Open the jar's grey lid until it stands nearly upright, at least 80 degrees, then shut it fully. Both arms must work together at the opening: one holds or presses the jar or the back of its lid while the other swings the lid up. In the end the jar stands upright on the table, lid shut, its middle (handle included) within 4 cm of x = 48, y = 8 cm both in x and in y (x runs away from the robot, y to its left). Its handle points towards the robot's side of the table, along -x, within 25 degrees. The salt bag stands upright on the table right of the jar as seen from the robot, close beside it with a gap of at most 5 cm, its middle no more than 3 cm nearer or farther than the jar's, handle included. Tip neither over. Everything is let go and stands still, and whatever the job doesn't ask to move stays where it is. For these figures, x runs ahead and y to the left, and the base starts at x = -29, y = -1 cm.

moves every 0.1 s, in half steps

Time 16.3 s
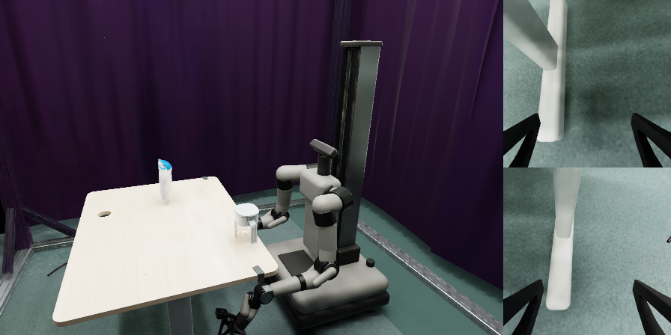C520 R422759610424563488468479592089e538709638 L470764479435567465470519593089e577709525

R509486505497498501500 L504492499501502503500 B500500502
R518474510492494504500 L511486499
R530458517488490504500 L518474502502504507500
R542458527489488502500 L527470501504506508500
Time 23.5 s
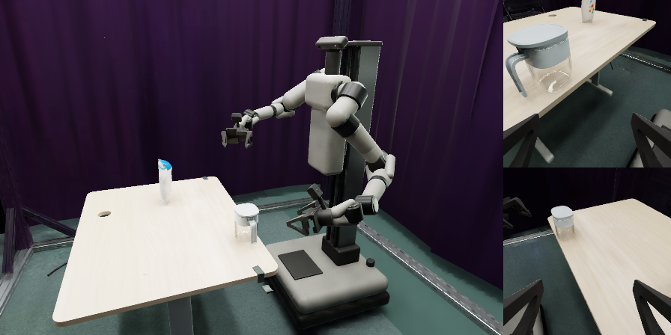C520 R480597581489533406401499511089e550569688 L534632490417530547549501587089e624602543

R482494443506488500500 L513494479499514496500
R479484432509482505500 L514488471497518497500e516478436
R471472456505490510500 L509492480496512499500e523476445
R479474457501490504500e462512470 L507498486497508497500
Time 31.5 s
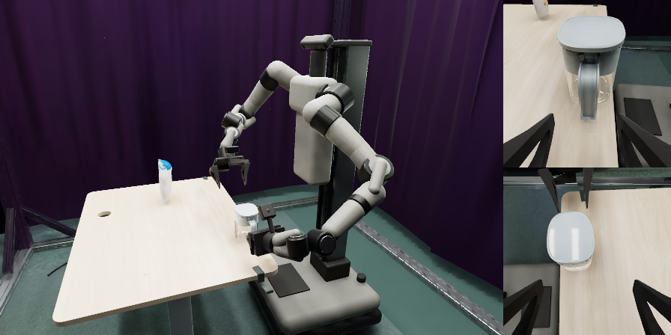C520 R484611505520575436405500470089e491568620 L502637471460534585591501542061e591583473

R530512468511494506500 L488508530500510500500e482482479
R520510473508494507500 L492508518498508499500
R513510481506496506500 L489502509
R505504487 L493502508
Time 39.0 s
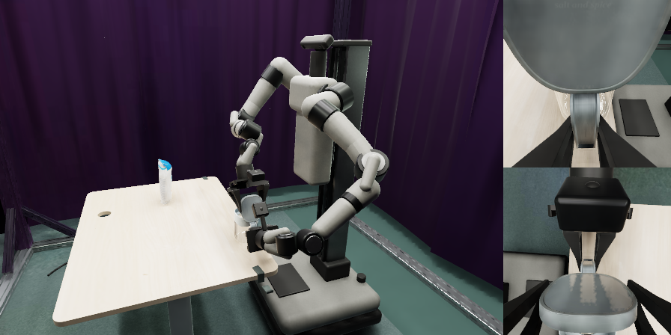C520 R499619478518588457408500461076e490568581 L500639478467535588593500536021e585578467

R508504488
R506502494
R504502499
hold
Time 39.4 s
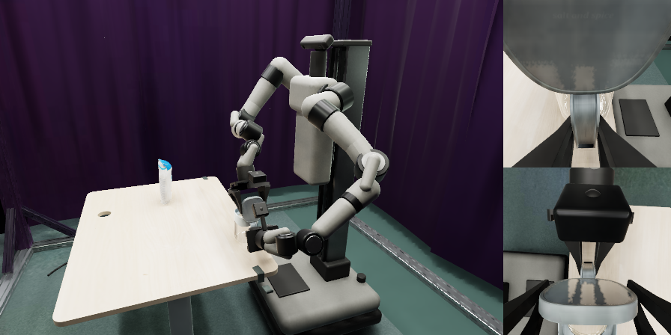C520 R500619477518589458408500461076e491567579 L500639478467535588593500536021e585578467

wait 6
R500500506
R495498513496500499500
R491496526492500497500
R485498533492500497500
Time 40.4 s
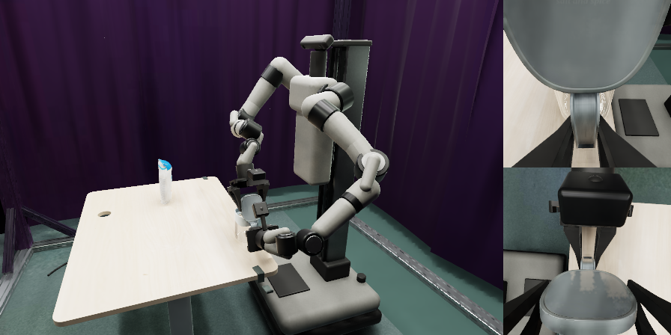C520 R499618480517588456408498461077e490568583 L500639478467535588594500535021e585578467

R484506535493500496500
R484512535491500495500
R484520535492502493500
R485526533494502494500
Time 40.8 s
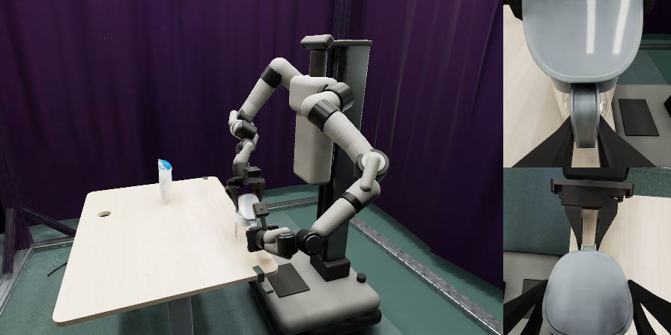C520 R497620486519585452408498460077e489569592 L500639478467535588594500535021e585578467

R488520521
R490520516497502497500
R495516509
R495518509494502498500
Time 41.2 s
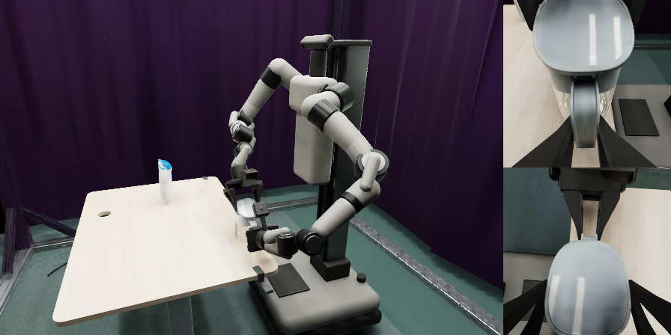C520 R495623489521584449408499460076e490571597 L500639478467535588594500535021e585578467

R493518508
R493516508
R494516506496502499500
R494518506
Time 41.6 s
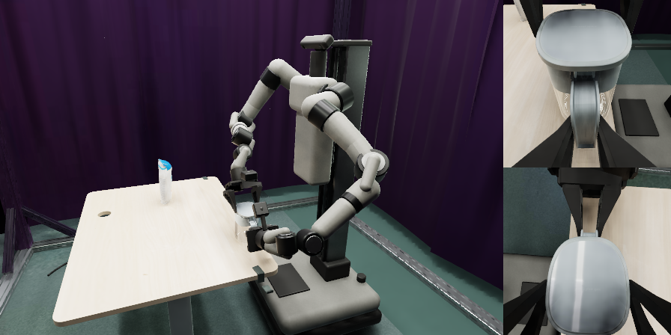C520 R495625490522582447408499460076e490572599 L500639478467535588594500535021e585578467

R494518506
R496512505
R496510505
R496510505
R496510505
R496510505
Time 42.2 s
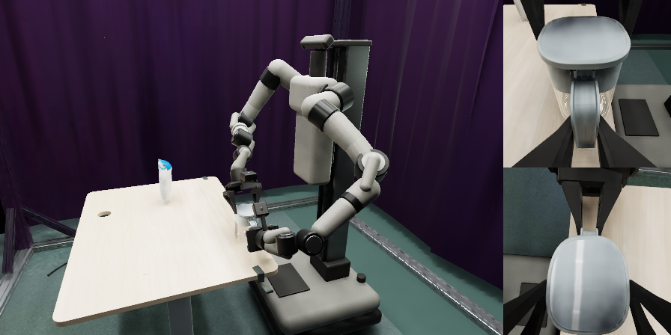C520 R495626490522582447408499460076e491573600 L500639478467535588594500535021e585578467

R497510503
R497510503
R496510505
R496510505
R497510503
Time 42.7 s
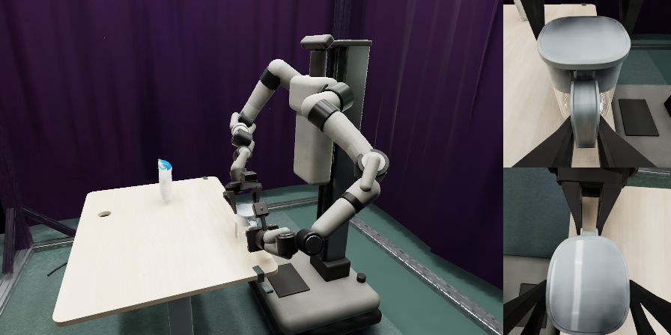C520 R495626490522581446408499460076e491573600 L500639478467535588594500535021e585578467

R497508503
R497508503
R497508503
R497508503
R497508503
R497508503
R497508503
R497506503
R497506503
R497506503
R497506503500500500514
R497506503500500500514
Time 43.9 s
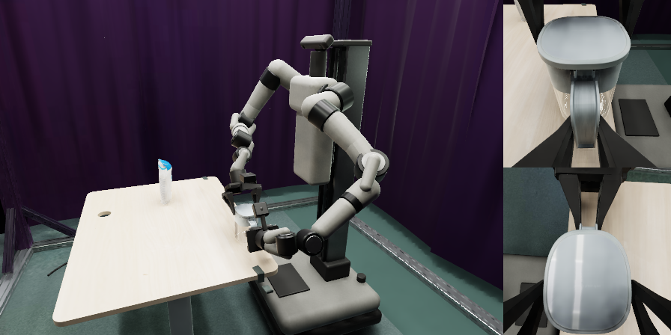C520 R494628491522582447408499461081e491573600 L500639478467535588594500535021e585578467

R501498498498498499509
R506488487
R506488487
R504492493
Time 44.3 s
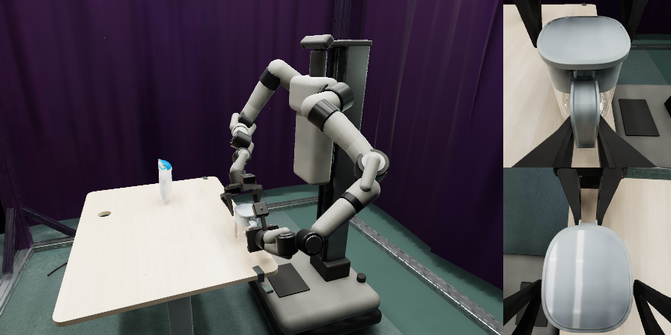C520 R494628491522582447408499461089e491573601 L500639478467535588594500535021e585578467

R500472500
R499450504
R493434508 L497502501
R486434516 L496500501
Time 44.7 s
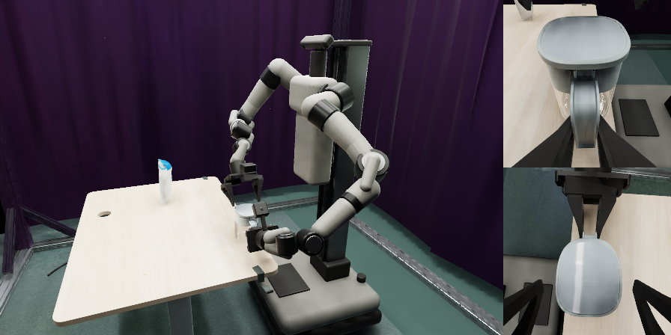C520 R494618491523581446408499460089e489570602 L500639478467535588594500535021e585577467

R487434519 L496498501500498500490e497488490
R492460512 L496498501e495486490
R476480528498504499500 L486490504500494500490
R462486548497508497500 L472482507500488500490
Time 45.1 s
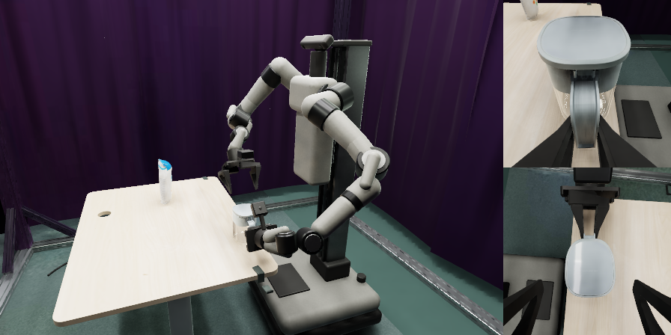C520 R492609494522581445408498461089e487566604 L498639478464535586592500538021e585576466

R452484553494508498500 L468478512502488501490
R456494553493508495500 L466486514501486503490
R458500555491508495500 L461492516502480501490
R451504561493508495500 L456494523502478501490
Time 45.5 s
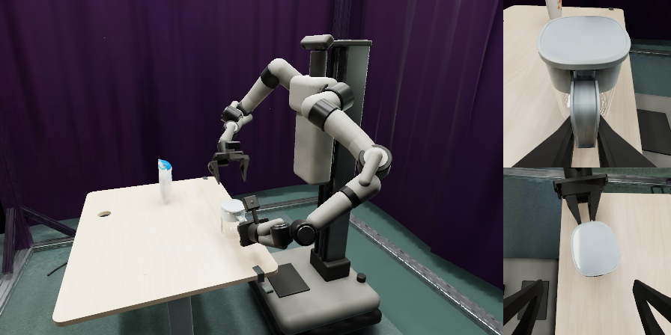C520 R481605505519576438406497467089e489564618 L489635480451535580585501552021e586574465

R470506545495504496500 L473498518500488500490
R469502542495506496500 L471500517500486500490
R465496547491506495500 L459500520500480500490
R448498558491508497500 L451496525501478503490
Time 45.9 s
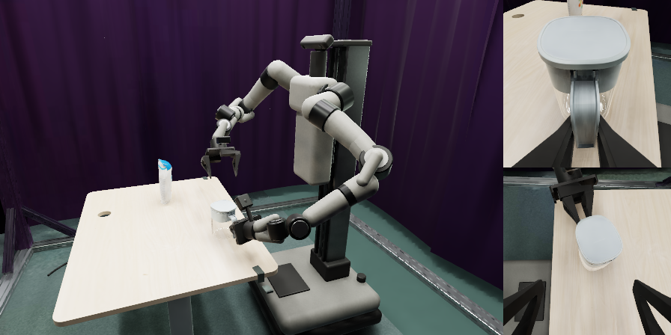C520 R473604514518572433404497471089e492562628 L482636483441536572577500563021e587574465

R468508544497506497500 L466496520503486503490
R473506541495504496500 L466496520503486503490
R466496543491504497500 L455496520501480503490
R448500560492508497500e517472548 L446492528501478503490
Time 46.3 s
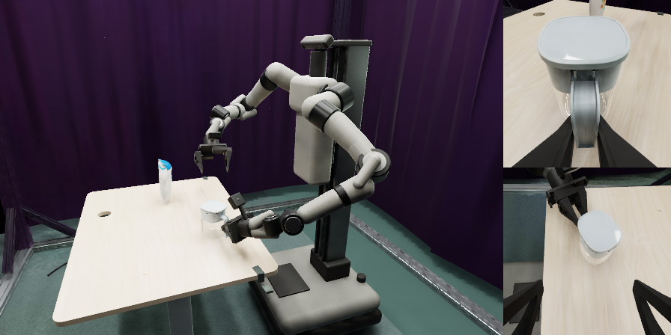C520 R465602522516567428403496475089e495560636 L475638485431536563567499574021e586578467

R470508545495506496500e512476532 L461488522501486504490
R463508546495508496500 L458486517501486504490
R453500551492508497500 L452492517501480503490
R444504563493510495500 L443488525501476504490
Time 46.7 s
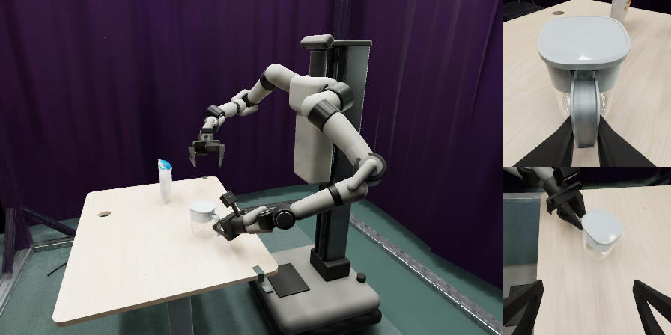C520 R458601529515563424403496478089e497556642 L469638487424537554558499582021e585581470

R465510545498506495500 L458484524502486505490
R468508544495506496500 L457484519502486505490
R458498547491506497500 L450488517499480504490
R444504563493510496500 L442484527501478504490
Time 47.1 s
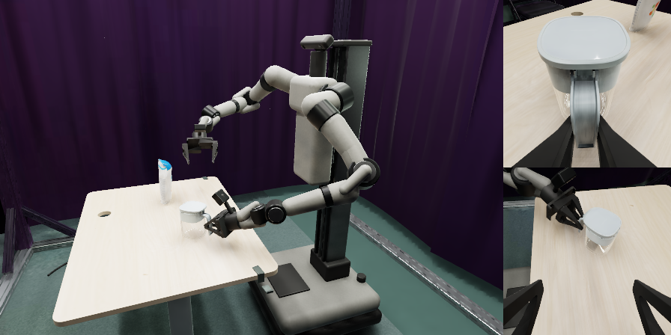C520 R449600540512558419401497483089e500553646 L460638490417537541544499590021e582586474

R463508546497508497500 L457482525502486505490
R469506542495506496500 L456482517500484506490
R460500550491506497500 L450486517498480506490
R444502563492510497500 L443484525502478505490
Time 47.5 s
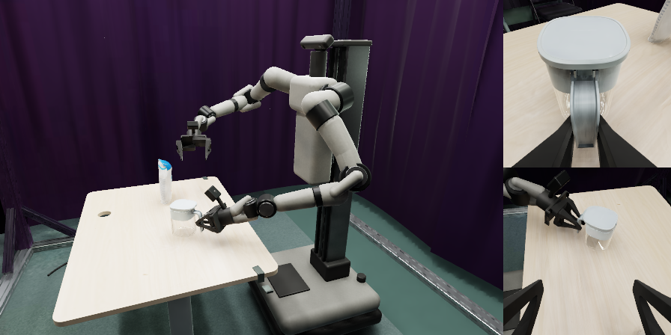C520 R441599549510553416401498487089e502552649 L452638494411536529531500595021e577591479

R463506544495506496500 L460488518503486503490
R465506539493504495500 L457488513501484504490
R457504544491506497500 L451492513499478504490
R443506554490510499500 L441488524501476504490
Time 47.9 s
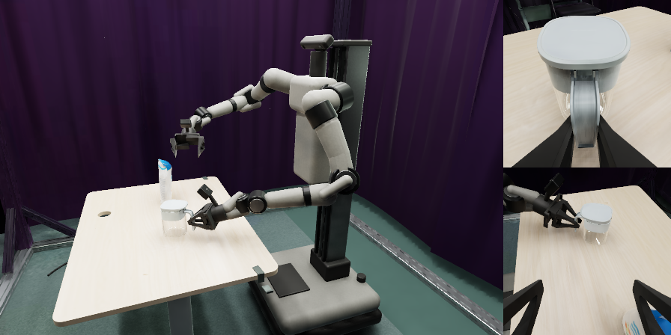C520 R432599558507548413400499492089e502552649 L444638496408537515516500599021e571596486

R465506534492504497500 L459486522501486504490
R465506533492504497500 L457484515501484504490
R455504539487504500500 L451488513499478504490
R441506554487508500500 L442488522501476504490e449528569
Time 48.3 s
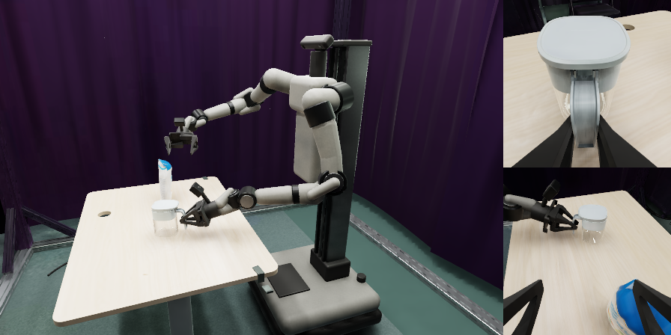C520 R423599566504543410400499495089e502556648 L436638499407536501502501600021e564600493

R465508534492506497500 L458486524503486503490e466524560
R467506529490504499500 L464486517505488504490
R455502538487504500500 L465496503501486504490
R441506554488508498500 L462498506499486504490
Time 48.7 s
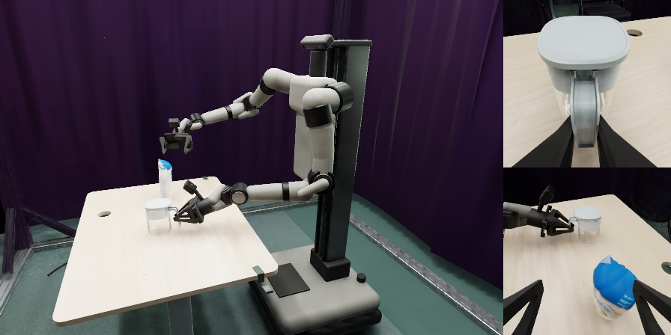C520 R415601575501536407400501499089e500560644 L430639502407536493493500600021e558603503

R462500529492504499500 L470488509501492504490e475512548
R470518519491504501500 L477496507e484512547
R471544524489504502500 L478500507
R474548525490506499500 L482504511
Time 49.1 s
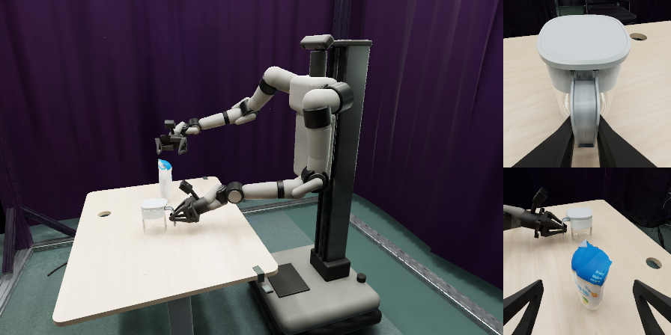C520 R408606581497530405400500503089e497566637 L426639504407535490490500599021e554604510

R494552506491502497500 L488500504
R497544497490500503500 L493500502e498508525
R497544501493502502500 L496500501e499508527
R501540498 L497500503
